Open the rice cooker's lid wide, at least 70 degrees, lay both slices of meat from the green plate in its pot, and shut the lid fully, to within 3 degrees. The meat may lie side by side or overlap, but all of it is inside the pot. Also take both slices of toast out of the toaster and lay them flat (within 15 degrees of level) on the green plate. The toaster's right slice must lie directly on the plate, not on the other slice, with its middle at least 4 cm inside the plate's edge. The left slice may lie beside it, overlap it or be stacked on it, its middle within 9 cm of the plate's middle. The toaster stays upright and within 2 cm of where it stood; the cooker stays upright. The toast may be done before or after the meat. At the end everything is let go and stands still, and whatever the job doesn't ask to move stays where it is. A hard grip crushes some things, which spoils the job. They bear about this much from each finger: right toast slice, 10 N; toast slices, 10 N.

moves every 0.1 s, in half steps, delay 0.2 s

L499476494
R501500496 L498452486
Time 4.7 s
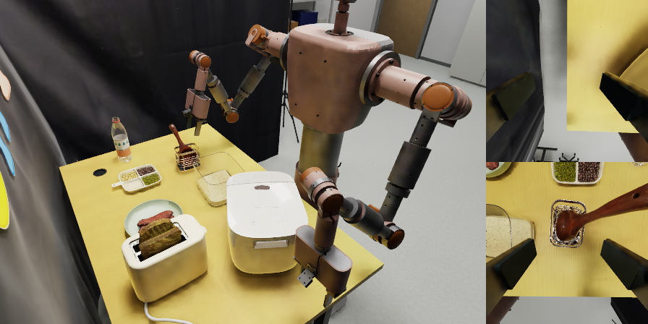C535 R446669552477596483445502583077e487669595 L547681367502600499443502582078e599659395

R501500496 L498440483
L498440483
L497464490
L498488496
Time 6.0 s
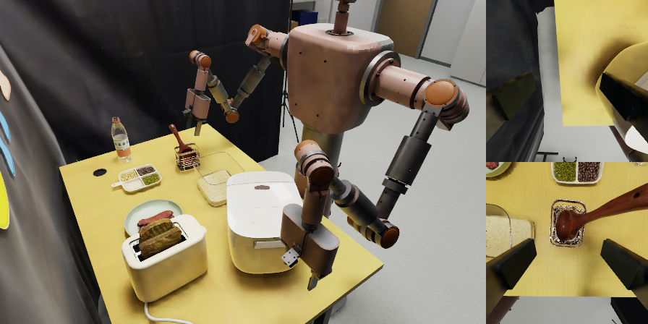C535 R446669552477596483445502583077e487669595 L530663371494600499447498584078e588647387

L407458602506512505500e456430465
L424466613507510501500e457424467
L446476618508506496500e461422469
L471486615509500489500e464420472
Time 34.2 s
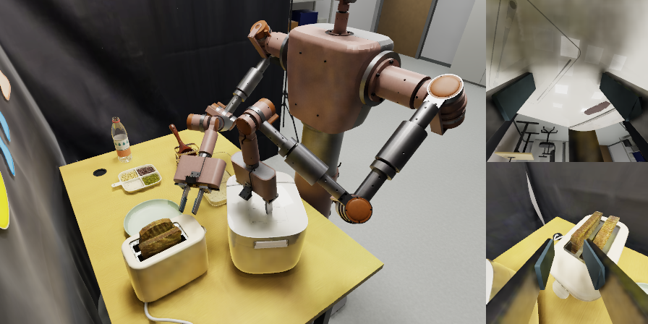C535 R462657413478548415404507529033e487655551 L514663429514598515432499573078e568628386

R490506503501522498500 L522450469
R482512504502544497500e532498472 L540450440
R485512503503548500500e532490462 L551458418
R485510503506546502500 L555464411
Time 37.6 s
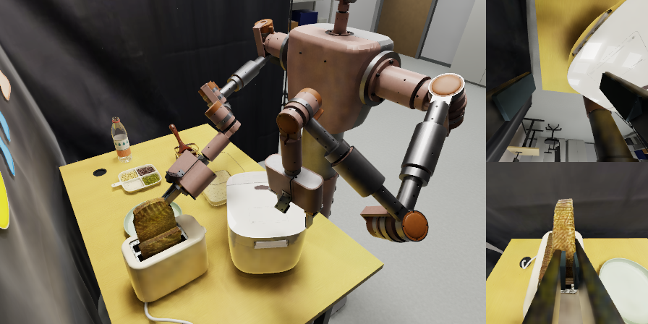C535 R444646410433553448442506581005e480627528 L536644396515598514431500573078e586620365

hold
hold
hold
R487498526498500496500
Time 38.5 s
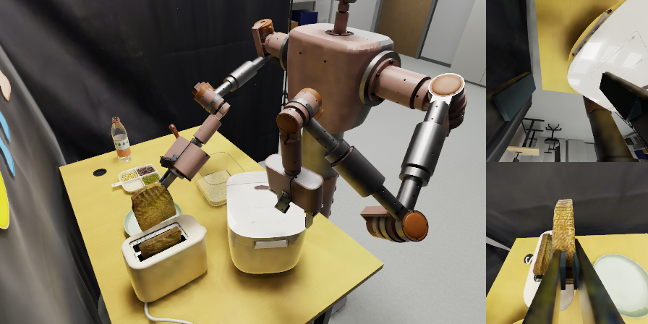C535 R437643424443560444441517579005e472633540 L536644396515598514431500573078e586620365

R450522577485496445500
R450522573485498445500
R452536571486498443500e493526548
R452546571488496445500e500526543
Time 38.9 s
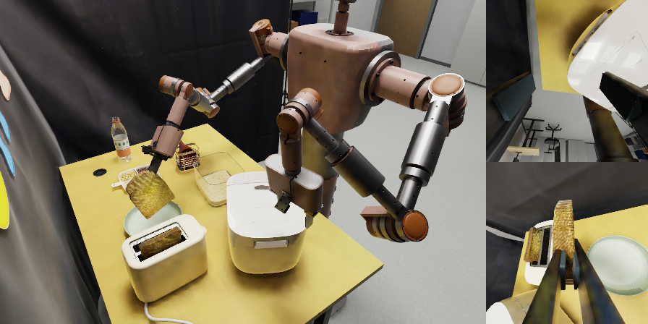C535 R428648441472571435451547573005e467642554 L536644396515598514431500573078e586620365

R462570559489498453500
R469586547490500464500
R483598528496500479500
R494602511499500492500
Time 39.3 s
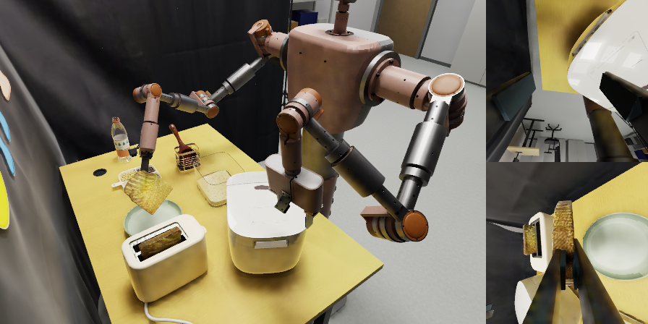C535 R420662453497571429468566567005e467647563 L536644396515598514431500573078e586620365

R500600503
R502600501
R502574501
R503546502e518512496
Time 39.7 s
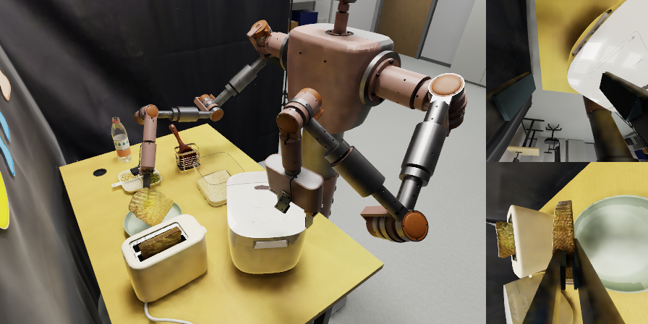C535 R418682454500570429470568567005e471652566 L536644396515598514431500573078e586620365

R502520501501500498517e512506494
R500508500501502498517
R495508509503500502523
R492514517506500502519
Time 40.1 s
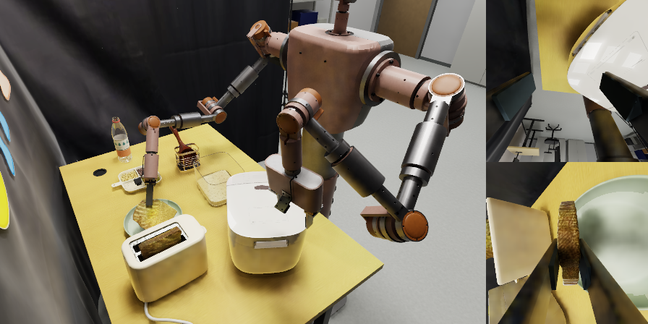C535 R419688455500571429470568567022e473655567 L536644396515598514431500573078e586620365

R490522525509500505523
R484528536512500507519
R483532538513500505500
R483532538513500505500
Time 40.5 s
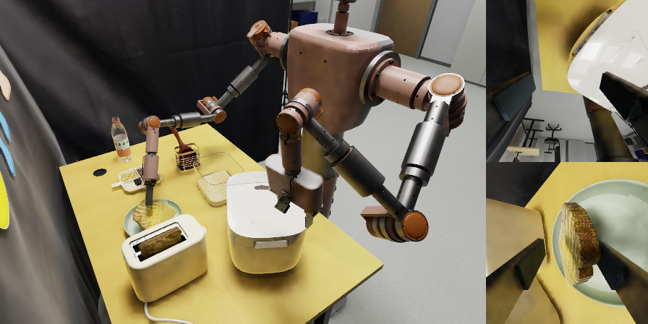C535 R417692459498575433468563571060e473655568 L536644396515598514431500573078e586620365

R483528535513500505500
R485526532513500505500
R489522527509500505500
R489520524508500503500
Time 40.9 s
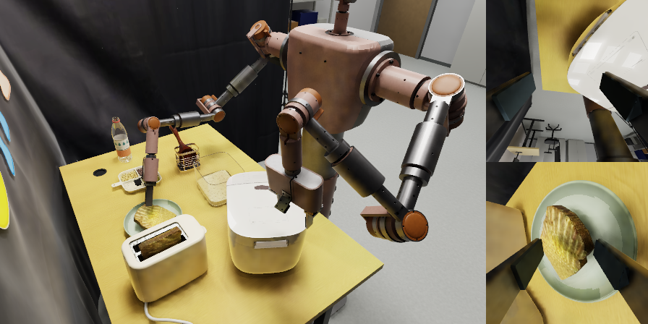C535 R414699467495581441466554577060e472655571 L536644396515598514431500573078e586620365

R495512513
R499504504
hold
hold
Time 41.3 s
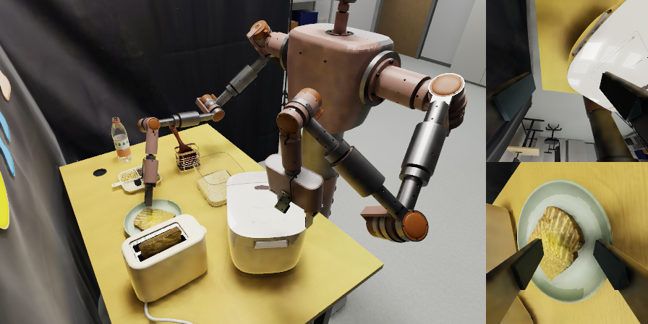C535 R413701470494582444465551579060e471655572 L536644396515598514431500573078e586620365

R498470503
R495440506
R502408497499498507500
R513386490500498513500
R523382477499498517480
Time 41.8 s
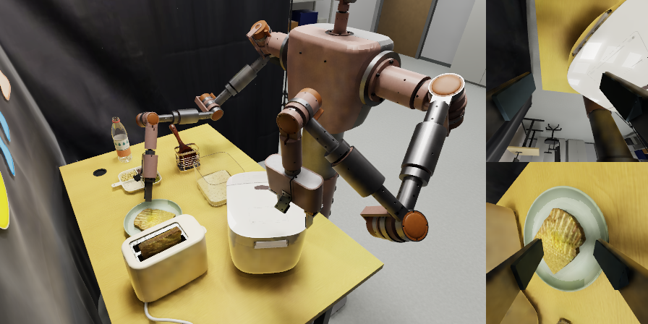C535 R413691471493583445465550579060e469653571 L536644396515598514431500573078e586620365

R533388465497496520480
R550412443497496526493
R563432422498494532500e530500445
R573452410498492534500e542504439
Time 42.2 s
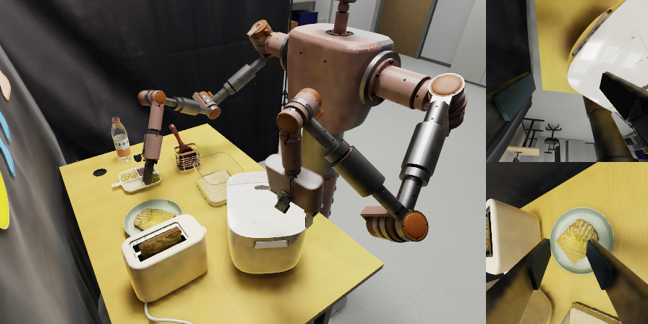C535 R419668464481581444457545578041e469651567 L536644396515598514431500573078e586620365

R580466405497494533500
R582478402497494533500
R579484402497494533500
R579488402500494533500
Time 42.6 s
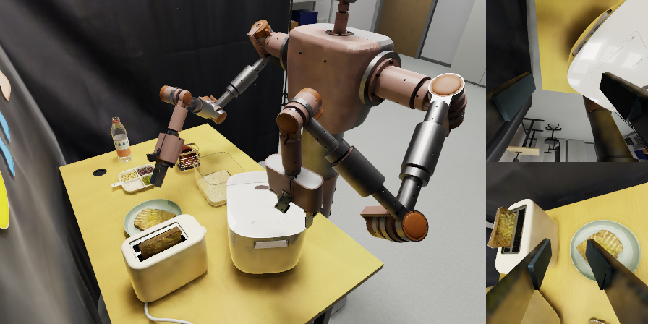C535 R432661447466574442446535576040e475651557 L536644396515598514431500573078e586620365

R582490402500494533500
R582490402498492534500
R582490402498492534500e534474443
R567492421499494527500e524470450
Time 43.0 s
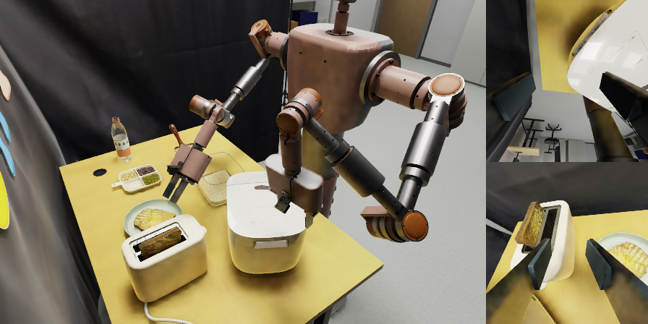C535 R450659424450562439435519574040e485649544 L536644396515598514431500573078e586620365

R551494438500496523500
R526496467500498510500
R507500491
hold
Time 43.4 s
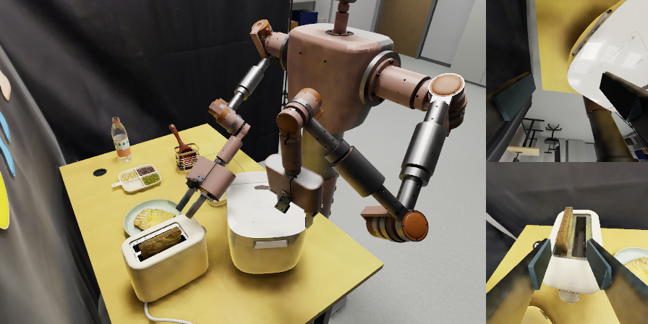C535 R461658411443553437431510571040e490645536 L536644396515598514431500573078e586620365

hold
hold
R489514489
R479530478499498502500
R476532476
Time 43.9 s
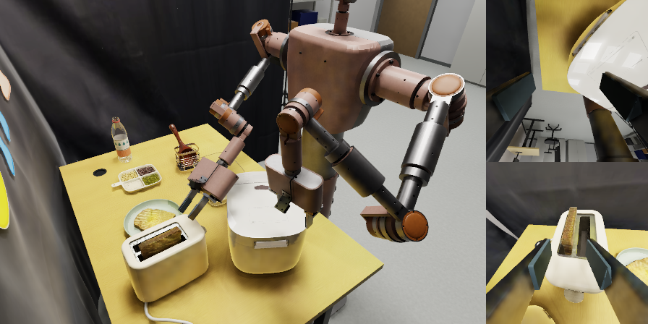C535 R460658410443553437431510571040e491644535 L536644396515598514431500573078e586620365

R476528476
R477524474
R478520473
R475520473
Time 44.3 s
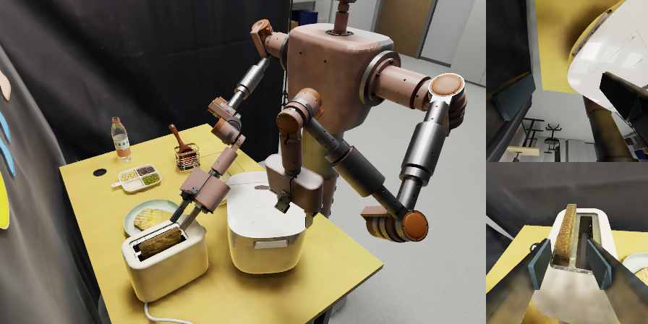C535 R454665405443553437431510571040e488640533 L536644396515598514431500573078e586620365

R474520475
R484510485502498501466
R490498497502498504466
R497498500500500503486
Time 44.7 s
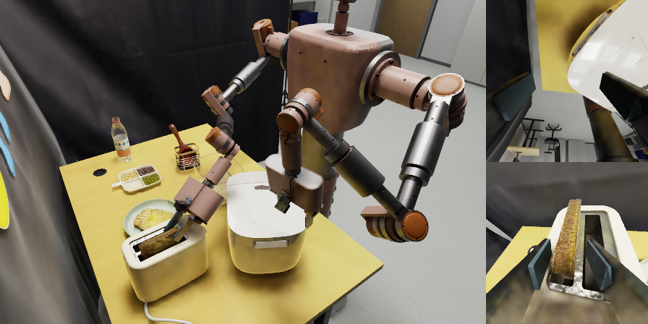C535 R450668400443553437430511571020e482632530 L536644396515598514431500573078e586620365

hold
hold
hold
hold
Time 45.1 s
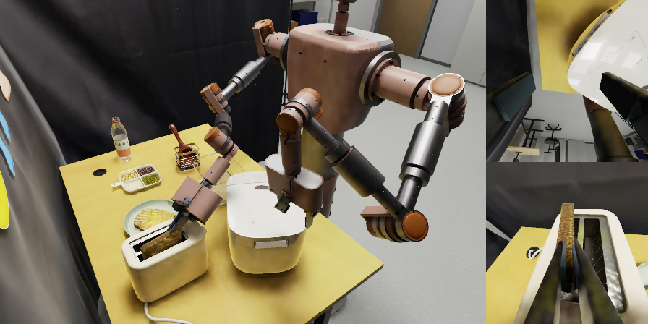C535 R450668400443552437430510571004e480630529 L536644396515598514431500573078e586620365

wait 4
R500488500
R500476500
R499456502
R499436502e511508499
R497428500e520512498
R498432503
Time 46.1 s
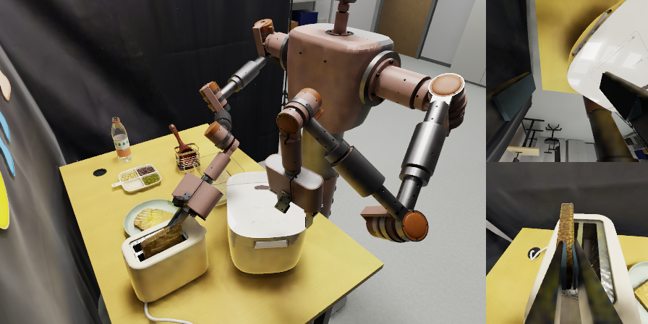C535 R449659401443552437430508571004e480629529 L536644396515598514431500573078e586620365

R499432502
R499428502
R500456500
R498486499e505502497
